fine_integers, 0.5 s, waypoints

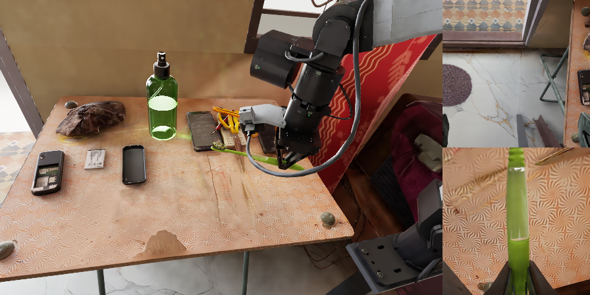R 187 -207 84, -3 0 -100, 90 -43 -3, 12. L 272 446 309, 46 0 -89, 2 -100 1, 98. Camera -84 33 402, 68 -27 -68, -24 -96 14
18748,-20670,8369,-26457,-16615,314,1187,27201,44585,30861,30416,321,7478,9820

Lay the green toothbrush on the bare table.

12841,-21503,5478,-25354,-18697,353,0,27200,44584,30863,30415,319,7478,9820
